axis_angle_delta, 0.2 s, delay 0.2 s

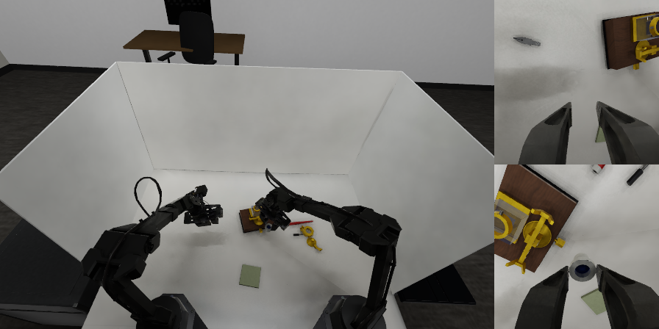R 336 -54 118, 0 1 -100, -71 -70 -1, 32. L 332 178 144, 18 -34 -92, 0 -94 35, 27. Camera -114 69 943, 70 -3 -72, -1 -100 3

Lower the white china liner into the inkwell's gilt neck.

right position: 6.2 2.4 1.3; rotation: -0.01 0.03 1.00 6.3; gripper: 2.0
left position: 0.0 0.0 0.0; rotation: -0.30 -0.88 0.35 0.1; gripper: 2.6
